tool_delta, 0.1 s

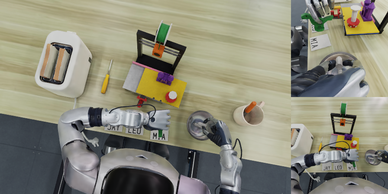R 237 723 19, -75 56 34, 42 0 91, 12, tips -6 82 131, -3 108 130, -11 81 86, -26 81 86, -39 85 77. L 72 726 22, 12 99 -6, 99 -13 -8, 13, tips 4 83 131, 2 111 132, 12 82 88, 27 82 88, 40 86 80. Camera 819, 2 98 17, 100 -2 0

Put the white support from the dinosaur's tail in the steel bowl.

R496501496499498501488i500500500 L491501508503502505487t500499500i500500500
